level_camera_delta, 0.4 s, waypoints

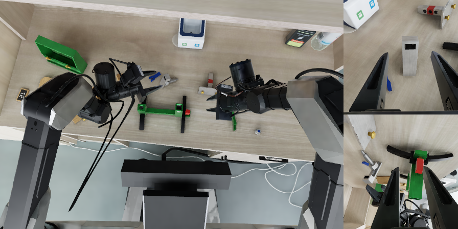R 123 746 209, -48 87 14, -5 14 -99, 26. L -52 757 300, 87 30 39, 40 1 -92, 47. Camera 830, 0 97 23, 100 0 0

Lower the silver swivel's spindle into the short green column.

R500500500500500500501 L538513515499500500501
